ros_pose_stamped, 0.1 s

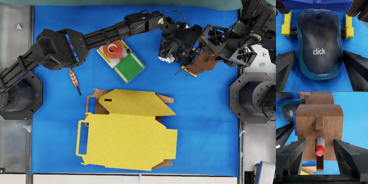R 136 -241 179, -1 0 -100, -52 -85 1, 36. L 178 -177 19, -33 -55 -77, -87 49 2, 63. Camera 3 -3 722, 2 0 -100, 2 -100 0
right_pose: {position: {x: 0.1361, y: -0.2410, z: 0.1792}, orientation: {x: 0.963, y: -0.270, z: -0.003, w: 0.003}}
right_gripper: {position: 0.0358}
left_pose: {position: {x: 0.1776, y: -0.1770, z: 0.0188}, orientation: {x: 0.479, y: -0.810, z: 0.161, w: 0.297}}
left_gripper: {position: 0.0627}

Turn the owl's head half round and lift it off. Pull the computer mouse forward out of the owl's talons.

right_pose: {position: {x: 0.1361, y: -0.2413, z: 0.1790}, orientation: {x: 0.963, y: -0.270, z: -0.003, w: 0.003}}
right_gripper: {position: 0.0347}
left_pose: {position: {x: 0.1778, y: -0.1859, z: 0.0373}, orientation: {x: 0.476, y: -0.806, z: 0.178, w: 0.302}}
left_gripper: {position: 0.0631}
